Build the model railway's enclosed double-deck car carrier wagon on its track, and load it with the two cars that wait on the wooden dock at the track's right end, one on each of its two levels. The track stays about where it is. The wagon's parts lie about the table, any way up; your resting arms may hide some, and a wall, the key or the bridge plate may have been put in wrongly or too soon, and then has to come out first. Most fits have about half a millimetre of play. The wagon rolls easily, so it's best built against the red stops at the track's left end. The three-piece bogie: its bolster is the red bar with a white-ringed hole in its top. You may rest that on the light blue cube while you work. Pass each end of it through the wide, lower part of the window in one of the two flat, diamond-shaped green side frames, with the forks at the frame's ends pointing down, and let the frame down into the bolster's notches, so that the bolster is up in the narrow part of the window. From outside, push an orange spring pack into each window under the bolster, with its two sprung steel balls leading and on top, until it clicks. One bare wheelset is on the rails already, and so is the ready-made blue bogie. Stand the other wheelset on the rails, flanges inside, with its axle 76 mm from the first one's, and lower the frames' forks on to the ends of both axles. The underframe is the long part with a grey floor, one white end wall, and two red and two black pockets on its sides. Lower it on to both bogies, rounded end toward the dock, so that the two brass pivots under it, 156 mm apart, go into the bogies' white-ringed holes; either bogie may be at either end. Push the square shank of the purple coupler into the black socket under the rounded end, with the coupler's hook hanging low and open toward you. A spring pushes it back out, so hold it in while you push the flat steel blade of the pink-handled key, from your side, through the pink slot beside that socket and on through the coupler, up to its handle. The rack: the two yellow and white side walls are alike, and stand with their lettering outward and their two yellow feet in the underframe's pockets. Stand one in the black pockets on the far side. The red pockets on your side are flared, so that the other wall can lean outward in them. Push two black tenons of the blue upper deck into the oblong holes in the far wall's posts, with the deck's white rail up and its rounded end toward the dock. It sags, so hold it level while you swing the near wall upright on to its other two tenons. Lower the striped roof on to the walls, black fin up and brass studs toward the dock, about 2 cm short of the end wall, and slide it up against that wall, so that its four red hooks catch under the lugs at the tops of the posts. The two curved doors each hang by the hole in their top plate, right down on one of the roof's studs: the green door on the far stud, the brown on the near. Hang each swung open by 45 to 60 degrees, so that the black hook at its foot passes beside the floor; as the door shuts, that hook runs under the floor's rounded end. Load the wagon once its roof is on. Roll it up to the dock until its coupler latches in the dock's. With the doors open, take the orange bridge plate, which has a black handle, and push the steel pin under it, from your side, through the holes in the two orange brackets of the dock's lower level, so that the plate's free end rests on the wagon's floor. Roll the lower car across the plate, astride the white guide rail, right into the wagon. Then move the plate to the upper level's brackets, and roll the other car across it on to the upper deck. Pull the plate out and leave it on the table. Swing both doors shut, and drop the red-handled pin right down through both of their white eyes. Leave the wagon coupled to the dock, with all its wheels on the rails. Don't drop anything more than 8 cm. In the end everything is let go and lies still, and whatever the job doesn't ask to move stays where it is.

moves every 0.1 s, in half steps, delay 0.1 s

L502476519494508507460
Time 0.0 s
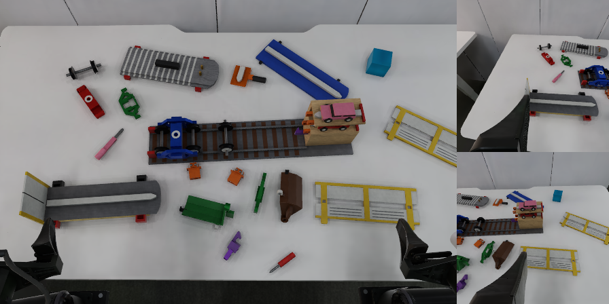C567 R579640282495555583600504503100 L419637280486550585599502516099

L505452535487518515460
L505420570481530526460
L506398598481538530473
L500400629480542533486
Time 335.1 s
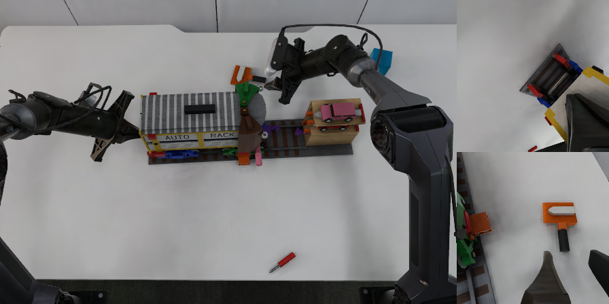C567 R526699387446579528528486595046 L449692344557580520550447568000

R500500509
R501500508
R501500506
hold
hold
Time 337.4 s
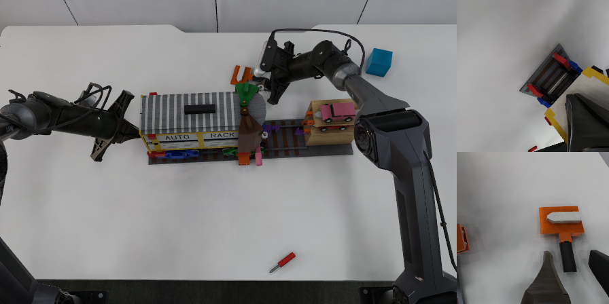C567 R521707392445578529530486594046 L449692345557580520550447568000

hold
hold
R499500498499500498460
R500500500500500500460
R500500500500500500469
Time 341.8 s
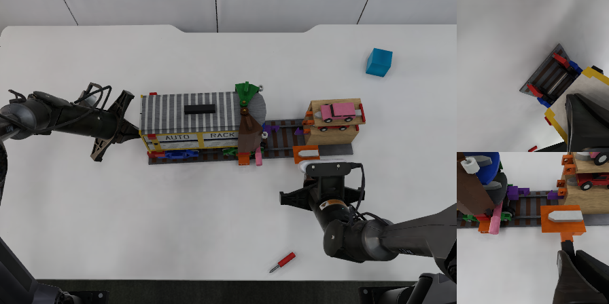C567 R545690317493572569600504505013 L449692345557580520550447568000

R505502498
R504502498
hold
hold
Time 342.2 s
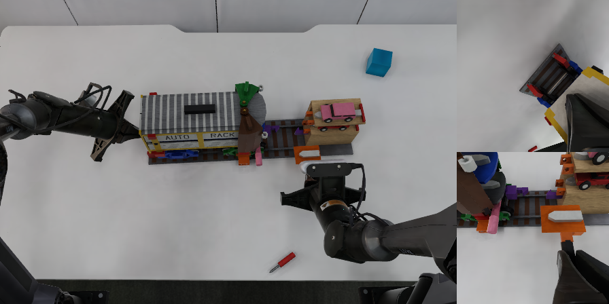C567 R545690316494572569600503505013 L449692345557580520550447568000

hold
L506500499
L513500501
L513500501
L512500501
L512500503
L511500504
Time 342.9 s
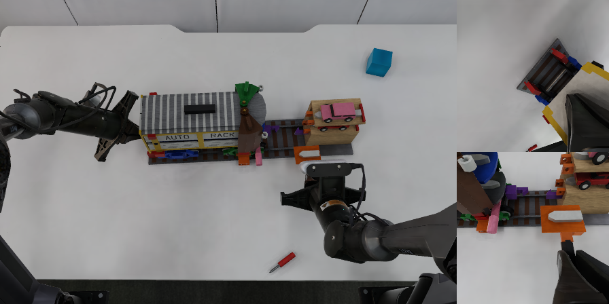C567 R545691316494572569600503505013 L452692344558579519551447567000

L511502504
L513500505
L512500503
L514500502
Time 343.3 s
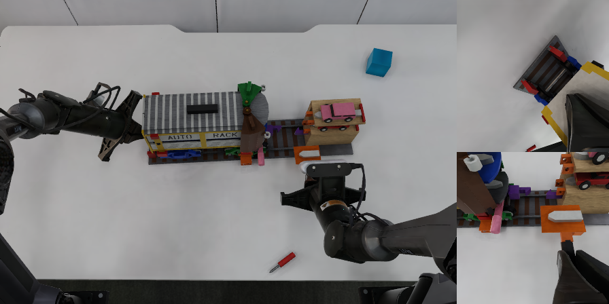C567 R545691316494572569600503505013 L454692344557580519551447568000

L515500504
L514500502
L514500502
L517500503
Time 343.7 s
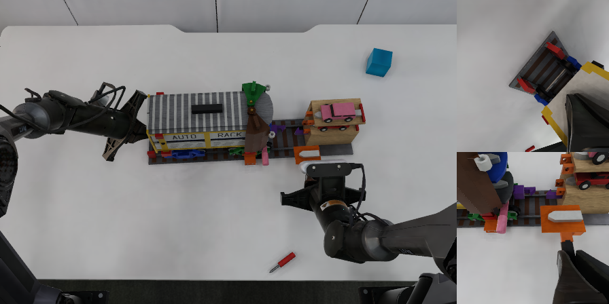C567 R545691316494572569600503505013 L456692344557580520551447568000

L512500503
L515498504
L515498504
L515500504
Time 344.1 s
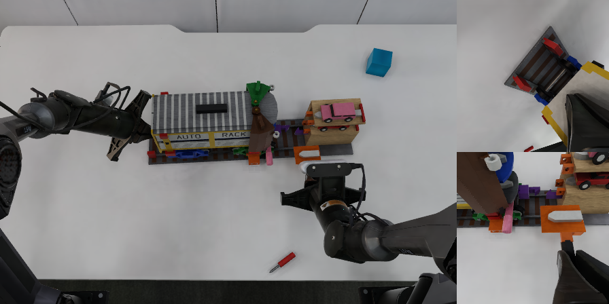C567 R545691316494572569600503505013 L458692344557580519551447568000

L515498504
L517498503
L513498505
L515498504
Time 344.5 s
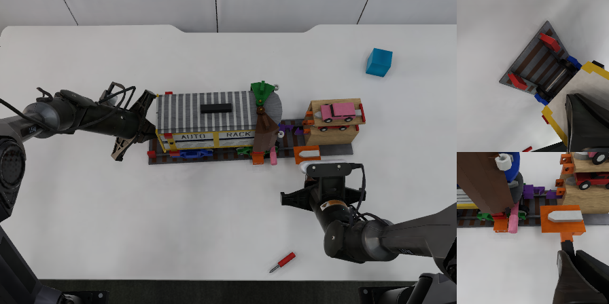C567 R545691316494572569600503505013 L461692344557580520551447568000

L515498504
L513500505
L515500504
L518500505
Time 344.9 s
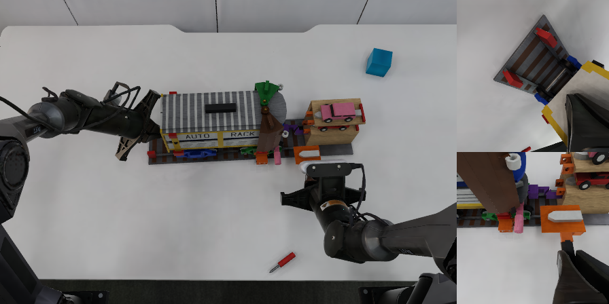C567 R545691316494572569600503505013 L463692345557580519551447568000

L515500504
L515498504
L518498505
L519498505
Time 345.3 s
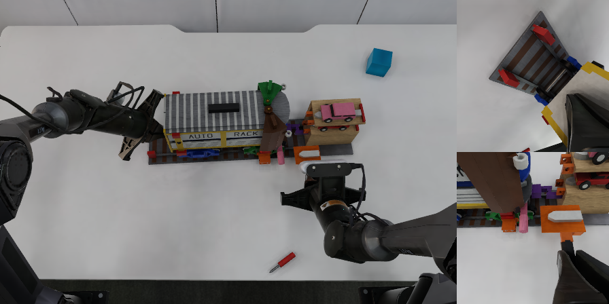C567 R545691316494572569600503505013 L464692345557580520551447568000

L517498503
L516496502
L512496501
L512496501
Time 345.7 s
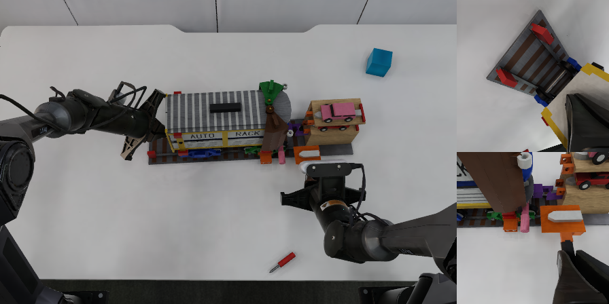C567 R545691316494572569600503505013 L465692345556580520550447569000

L512496501
L512496501
L512496501
L505498502
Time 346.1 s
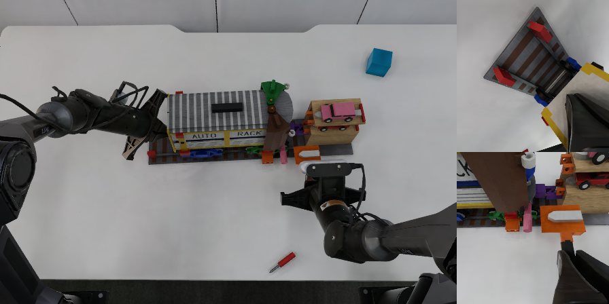C567 R545691316494572569600503505013 L466692345556580520551447568000

hold
hold
L489498500
L482496499
R493500503 L469484494
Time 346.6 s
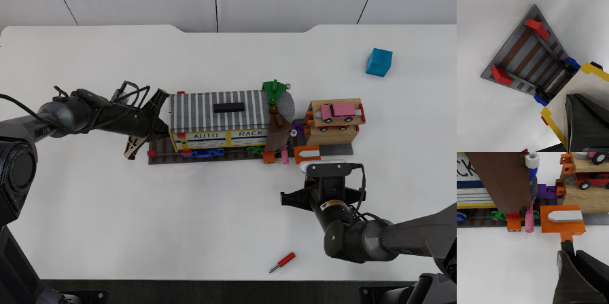C567 R545691316494572569600503505013 L467692345557580520551447568000

R488498507500502500490 L458472488503502501500
R480500515 L446454471509510511500
R474498525 L437444456517516523500
R477500532501500502490 L432438436527526536500
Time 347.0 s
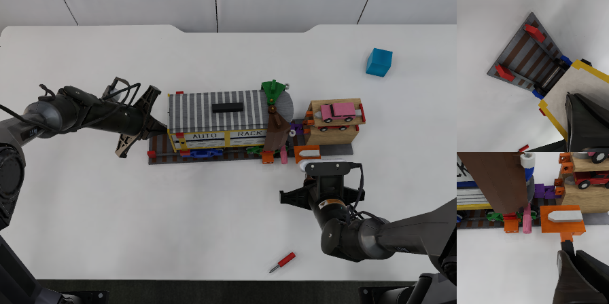C567 R545691317496572569600503503013 L463686344556580522553445565000

R480502535 L430436426535530546500
R488504532 L426438426546534554500
R485504526 L423442429552534558500
R486502517 L427444434556536558500
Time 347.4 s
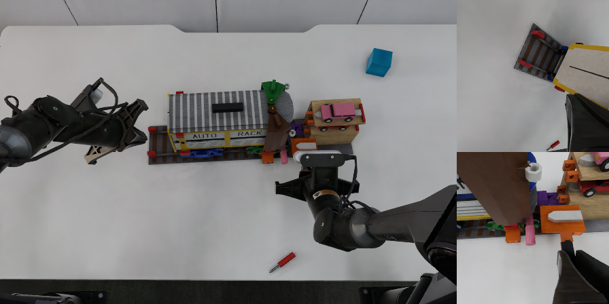C567 R544692322497572570600503501013 L453674333542586530574449543000

R485500511 L430446437558538557500
R485498506 L433448442561536558500
R486498504 L436448445561536558500
R486498504 L443452451561534554500
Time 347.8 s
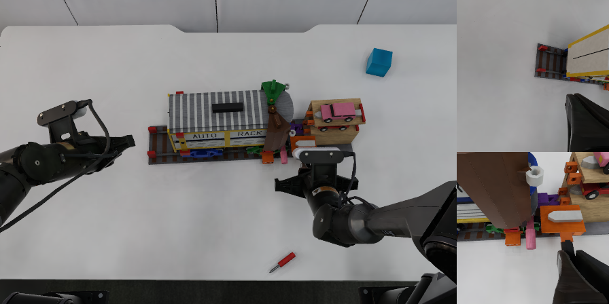C567 R544692323497572570600503501013 L444664322525583550593465511000

R486498504 L450456456559532550500
R488498503 L462464464551528541500
R495498502 L470470472542524536500
L481482487528514523500
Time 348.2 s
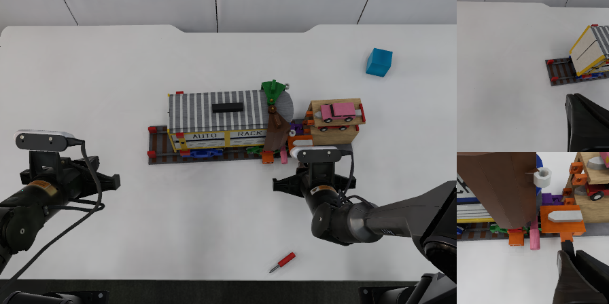C567 R542692324496572569600503503013 L438656314518570569598489486000

L483492497517506514500
L486498502509500509500
L488498503507498506500
L488498503506498504500
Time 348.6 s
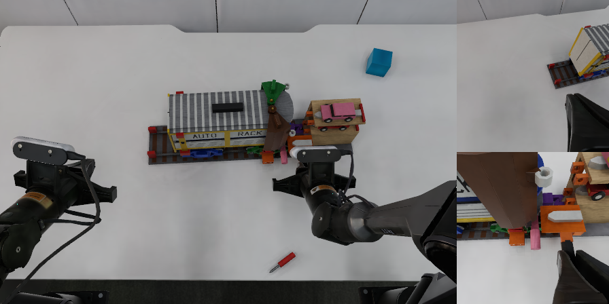C567 R542692324495572569600503503013 L437655313517567573598496481000

L490498502506498504500
L492500501
L494500501
hold
